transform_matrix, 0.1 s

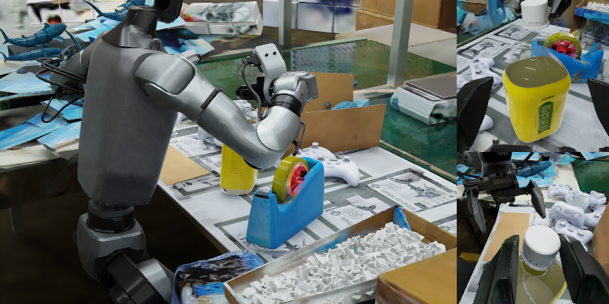R 238 38 223, -19 94 -27, 98 19 -1, 31. L 193 105 185, 49 -86 -17, -87 -49 0, 81. Camera -353 -1110 642, 40 83 -40, 90 -43 0
right matrix: -0.040 0.982 -0.187 0.238 0.268 0.190 0.944 0.038 0.963 -0.012 -0.271 0.223; gripper: 0.031
left matrix: 0.089 -0.869 0.487 0.193 -0.147 -0.495 -0.856 0.105 0.985 0.005 -0.172 0.185; gripper: 0.081

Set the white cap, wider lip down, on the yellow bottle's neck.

right matrix: -0.032 0.979 -0.199 0.236 0.265 0.200 0.943 0.039 0.964 -0.023 -0.266 0.213; gripper: 0.000
left gripper: 0.082
